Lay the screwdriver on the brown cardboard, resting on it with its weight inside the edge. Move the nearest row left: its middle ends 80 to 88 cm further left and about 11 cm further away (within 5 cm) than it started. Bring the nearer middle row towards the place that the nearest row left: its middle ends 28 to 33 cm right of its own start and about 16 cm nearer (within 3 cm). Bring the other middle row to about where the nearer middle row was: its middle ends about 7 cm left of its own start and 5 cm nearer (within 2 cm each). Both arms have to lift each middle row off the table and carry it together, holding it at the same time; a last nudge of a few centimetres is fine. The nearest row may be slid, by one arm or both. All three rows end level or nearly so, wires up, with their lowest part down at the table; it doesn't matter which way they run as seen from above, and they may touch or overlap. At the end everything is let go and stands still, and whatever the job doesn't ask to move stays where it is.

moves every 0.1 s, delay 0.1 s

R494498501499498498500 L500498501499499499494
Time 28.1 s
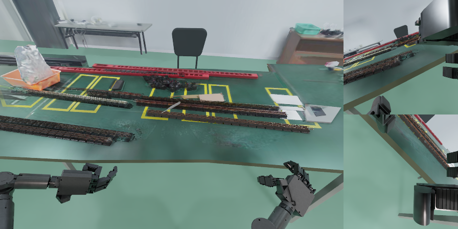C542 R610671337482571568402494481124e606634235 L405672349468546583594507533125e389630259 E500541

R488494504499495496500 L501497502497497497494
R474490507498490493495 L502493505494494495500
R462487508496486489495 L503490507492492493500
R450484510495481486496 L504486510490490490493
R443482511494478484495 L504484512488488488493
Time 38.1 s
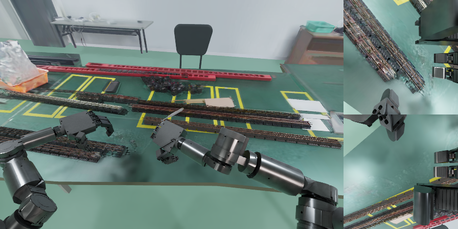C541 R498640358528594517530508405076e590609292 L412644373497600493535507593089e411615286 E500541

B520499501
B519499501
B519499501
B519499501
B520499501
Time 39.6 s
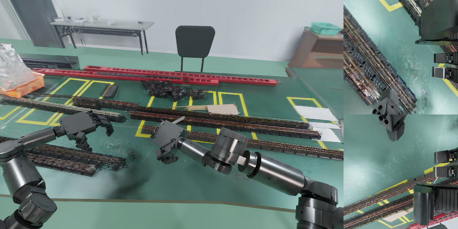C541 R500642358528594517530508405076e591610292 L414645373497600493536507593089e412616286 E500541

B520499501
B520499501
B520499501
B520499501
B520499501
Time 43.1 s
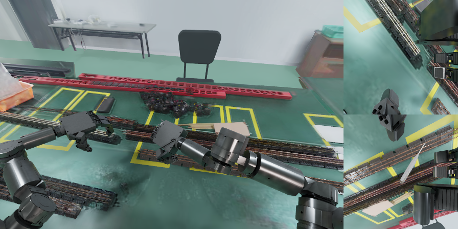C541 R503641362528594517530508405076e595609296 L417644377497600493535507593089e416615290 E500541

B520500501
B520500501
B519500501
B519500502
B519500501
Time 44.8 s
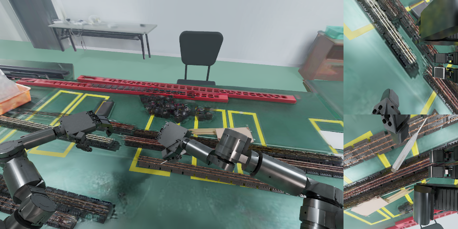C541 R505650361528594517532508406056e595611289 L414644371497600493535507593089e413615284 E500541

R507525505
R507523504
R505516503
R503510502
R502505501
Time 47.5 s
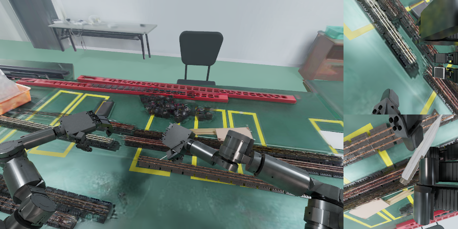C541 R509651363528594517532508406000e601612289 L414644371497600494535507593089e416616283 E500541

R509501505500502501500 L508502499
R518501509500504502500 L515504498
R536503518500507503500 L529507495
R551505525499509505500 L541509492
R557505528499510506500e537496499 L547510491
R559505528499511506500e535493500 L548511491
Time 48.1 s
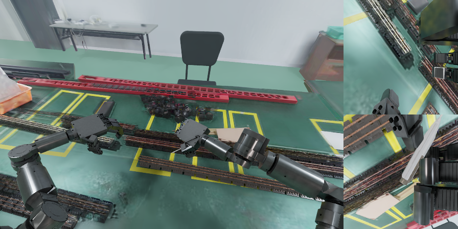C541 R529654372522597511518507402000e610612287 L431648368497600494535507593089e426616278 E500541

R562505530500511505500 L549511491
R562505530500511505500 L549510491
R560504530499510505500 L550510491
R559505529499510506500e522490500 L550510490
R558505529500511506500 L548510491
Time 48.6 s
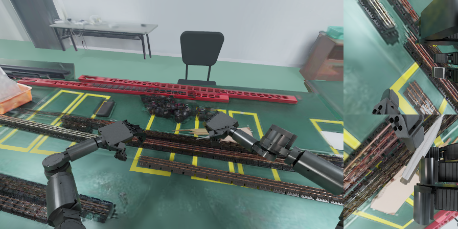C541 R564656390511599506494507400000e624610286 L459654363497600494535507593088e443613266 E500541

R559505529500510504500 L547510491500500498500
R556505527499510506500 L546510491e512500478
R555507526499510505500 L545509491e507502479
R538515519500507504500 L532506494
R523524511500504502500 L518505496
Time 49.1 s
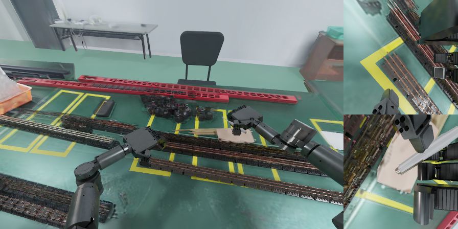C541 R590660403504600505478506403000e625608286 L480658359498600493536507593088e450612258 E500541

R509525504 L509502498e493509493
R499525500 L502501499e487514494
R499516500
R499508500
R499504500500500500531
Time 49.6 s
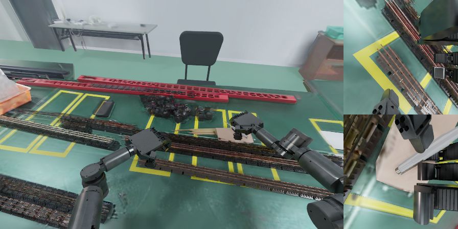C541 R592670404504600504477505403000e616610287 L482658359498600494535506593088e448614255 E500541

R499501500500500500531 Le494505498
R499500500500500501515 Le494506498
hold
hold
hold
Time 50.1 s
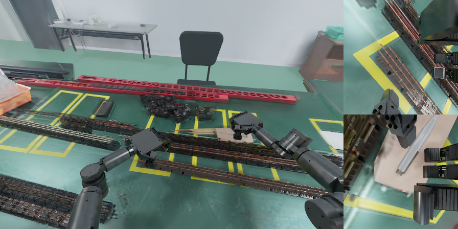C541 R591670404503600504477505403028e618609287 L482658359498600494535506593088e447615255 E500541

R500495500
R500490500
R499480497
R500471495 Le490508498
R497469481498499500521 Le489509497
R495466469497497501521
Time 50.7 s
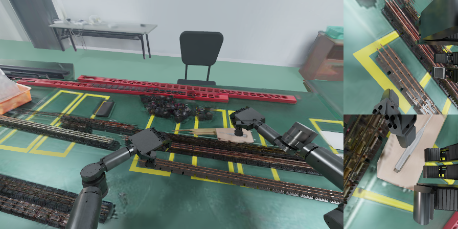C541 R589655399502600503479504402044e631605285 L481658359498600494535506593088e445616255 E500541

R495467462498497501530e551473491
R489470459497496502523e544471492
R495477471499497500517
R496485481499499501510 Le491507498
R499493491500499500505e509488501 Le492506498
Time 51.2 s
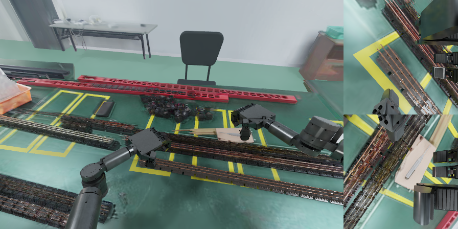C541 R585644383499600500483499401078e648596281 L482658359498600494535506593088e444617255 E500541

R500499498e504492503
hold
hold
hold
hold
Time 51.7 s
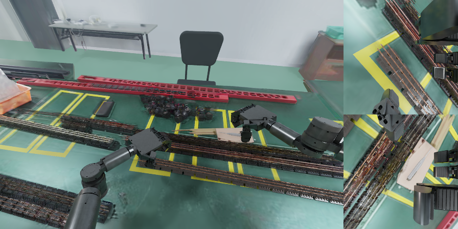C541 R585643383499600500484500401078e649594281 L482658359498600494535506593088e443618254 E500541

hold
hold
hold
L500504500
L500508501
L500515501
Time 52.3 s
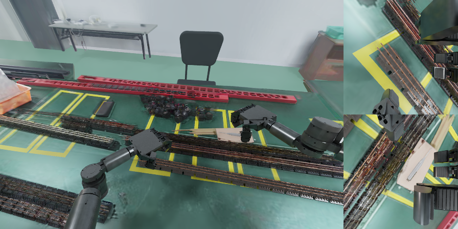C541 R585643383499600500484500401078e649594281 L482660359498600493535507593089e442618254 E500541

L500520500
L500521500
L500520500
L499514500
L498513501
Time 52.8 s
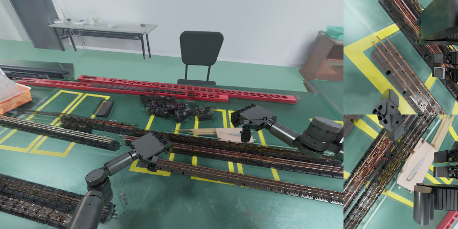C541 R585643383499600500484500401078e649594281 L483665360499600496536504593087e441619256 E500541

L498514501499499501460
L498514501499499501460
L497513500499500500462
L497513500499500500460
L497513499499499500490
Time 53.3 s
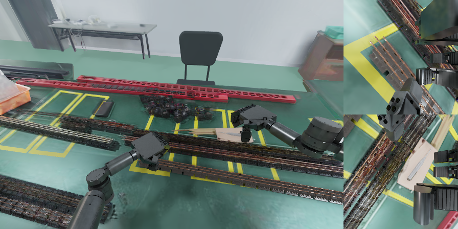C541 R586643382499600500484500401078e650594281 L484665361499600497537503593017e441619256 E500541

L497513498499499501490
L497512498499500501490
L496509498
L495506498 B501500505
L483501498 B501500506
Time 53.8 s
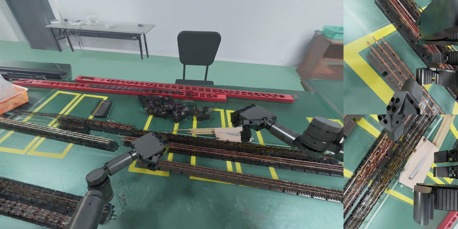C541 R585643382499600500484500401078e649594282 L483665361498600498537503593016e439620256 E500541

L471498498 B501500508
L453497500 B501500509
L439499500 B501500508
L434501500 B501500506
L434501499
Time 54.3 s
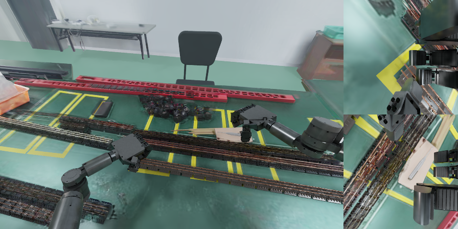C541 R585643383499600500484500401078e649594282 L452668359498600494535507593000e425626257 E500541

L435500500
L436499501
L435500500
L434500500
L435500500
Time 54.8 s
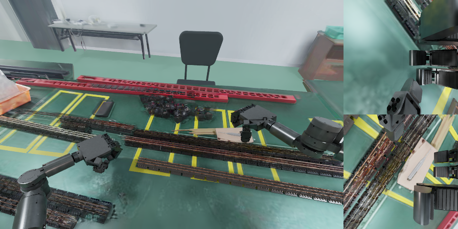C541 R585643383499600500484500401078e649594281 L420667359498600494536507593000e405628262 E500541

L435499501
L434499501
L433499500
L437500500
L439500501
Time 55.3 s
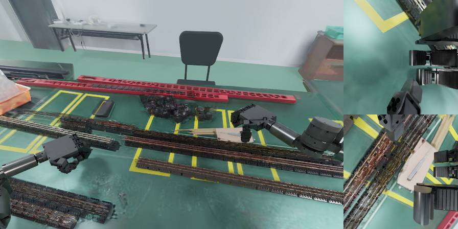C541 R585643383499600500484500401078e649594281 L386668359497600494536507593000e383622270 E500541

L454503500
L472505501
L486505501
L495505499
L498502500500500500540
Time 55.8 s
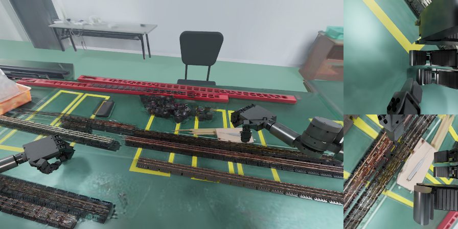C541 R585643383499600500484500401078e649594281 L371670359498600494535506593000e370613276 E500541

L499500500500500500540
L500500500500500500540
L500501500499500500540
L500501500499500500535
L500500500500500500520
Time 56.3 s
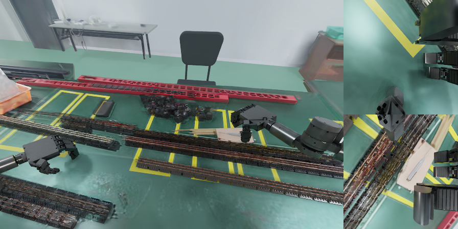C541 R585643383499600500484500401078e649594281 L371670359498600494535507593075e370613276 E500541

L500500500500500500508
hold
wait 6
L506495499
L512489499
L523481498
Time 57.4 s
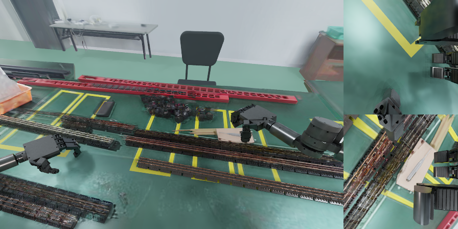C541 R585643383499600500484500401078e649594281 L375666359497600493536507593082e376618273 E500541

L534476496
L548483494501499500500
L560492492
L565497491501498501500
L569501491
